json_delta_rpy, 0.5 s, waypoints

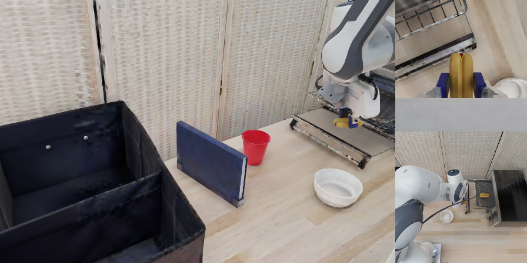R 354 -260 141, -13 -17 -98, -92 40 5, 32. Camera -93 517 560, 72 -48 -50, -54 -84 3

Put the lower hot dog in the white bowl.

{"arm": {"position": {"x": -86.8, "y": 122.9, "z": -56.2}, "rotation": {"roll": 0.2, "pitch": 0.9, "yaw": -16.1}, "grip": 0.32}}
